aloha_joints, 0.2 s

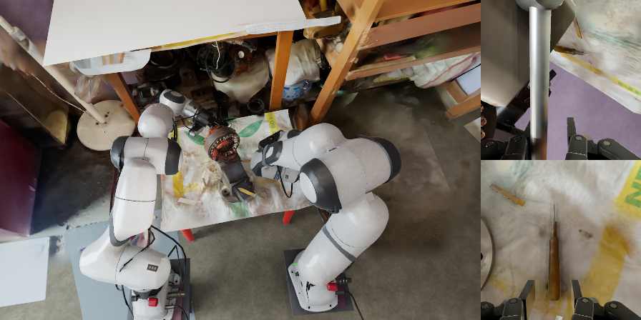R joints 37 3 -19 -158 33 175 -43, 431 -203 72, 23 11 -97, 47 -88 1, 40. L joints -14 61 12 -68 -73 76 -82, 587 -28 135, -49 -84 -23, 76 -29 -58, 32. Camera -181 -21 1212, 50 -3 -87, -8 -100 -1
[-0.245, 1.065, 0.203, -1.185, -1.281, 1.319, -1.436, 0.36, 0.648, 0.048, -0.333, -2.764, 0.583, 3.046, -0.758, 0.45]

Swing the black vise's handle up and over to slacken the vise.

[-0.219, 1.120, 0.190, -1.099, -1.283, 1.313, -1.446, 0.36, 0.653, 0.018, -0.349, -2.776, 0.557, 3.024, -0.741, 0.45]
